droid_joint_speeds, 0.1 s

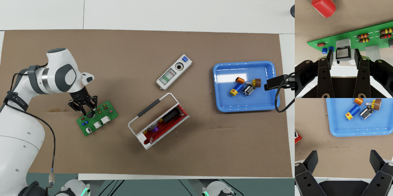R joints 2 -1 -7 -93 0 88 -5, 537 -446 336, -6 2 -100, 1 -100 -2, 87. L joints -31 27 20 -100 -19 84 -9, 454 294 44, -67 -12 -73, 18 -98 1, 45. Camera 440 -9 867, 11 1 -99, 1 -100 0

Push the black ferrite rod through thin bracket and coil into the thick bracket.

[0.00, 0.00, 0.00, 0.00, 0.00, 0.00, 0.00, 0.00, -0.01, -0.16, 0.03, 0.12, 0.04, -0.26, -0.07, 0.49]
